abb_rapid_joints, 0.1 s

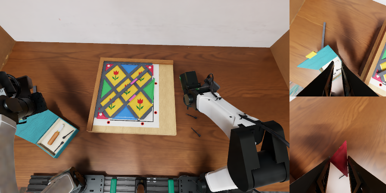R joints 14 98 58 -32 35 58, 363 -271 82, 37 -51 -78, -79 -61 2, 39. L joints 28 71 63 -53 2 5, 273 390 200, 44 21 -87, 40 -91 -2, 16. Camera 48 -1 751, 43 -1 -90, 1 -100 2
T_ROB_R: MoveAbsJ [14.2,97.9,57.8,-32.0,35.2,58.3], vmax, fine, tool0;
T_ROB_R: g_MoveTo 39.4;
T_ROB_L: MoveAbsJ [27.5,71.0,62.5,-52.6,2.3,4.6], vmax, fine, tool0;
T_ROB_L: g_MoveTo 15.8;

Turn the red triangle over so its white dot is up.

T_ROB_R: MoveAbsJ [5.6,86.1,57.2,-32.0,24.9,37.5], vmax, fine, tool0;
T_ROB_R: g_MoveTo 28.9;
T_ROB_L: MoveAbsJ [33.7,87.8,72.5,-53.1,3.8,12.8], vmax, fine, tool0;
T_ROB_L: g_MoveTo 29.8;
